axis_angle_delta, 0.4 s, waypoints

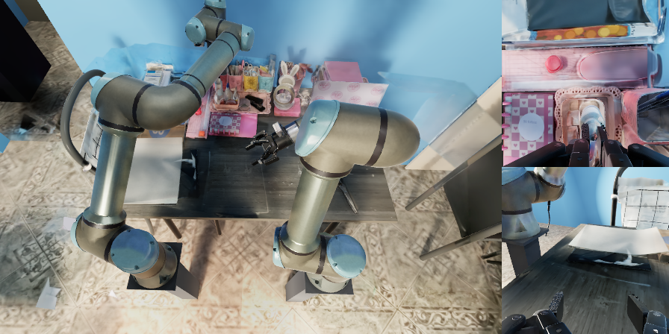R 403 -22 101, -31 85 -42, 94 34 0, 70. L 779 131 181, -2 5 -100, 100 -6 -2, 11. Camera -184 -14 996, 51 -1 -86, 2 -100 2

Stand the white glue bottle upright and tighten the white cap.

right position: 0.0 0.0 0.0; gripper: 7.0
left position: -0.1 -0.2 -4.3; rotation: 0.86 0.49 -0.12 0.7; gripper: 0.0
